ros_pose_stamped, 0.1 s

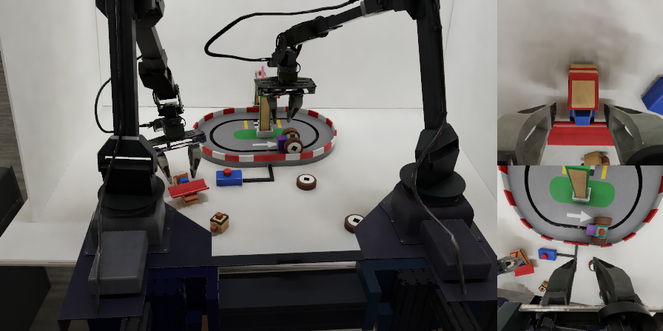R 359 -44 156, 6 5 -100, 12 -99 -4, 30. L 257 219 48, -25 -10 -96, 37 -93 0, 53. Camera -723 124 713, 84 -6 -55, -7 -100 0
right_pose: {position: {x: 0.3586, y: -0.0440, z: 0.1555}, orientation: {x: -0.998, y: -0.058, z: -0.031, w: 0.024}}
right_gripper: {position: 0.0298}
left_pose: {position: {x: 0.2571, y: 0.2189, z: 0.0480}, orientation: {x: 0.973, y: 0.190, z: -0.132, w: 0.023}}
left_gripper: {position: 0.0532}

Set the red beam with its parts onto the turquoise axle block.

right_gripper: {position: 0.0305}
left_pose: {position: {x: 0.2500, y: 0.2142, z: 0.0254}, orientation: {x: 0.973, y: 0.185, z: -0.133, w: 0.023}}
left_gripper: {position: 0.0537}
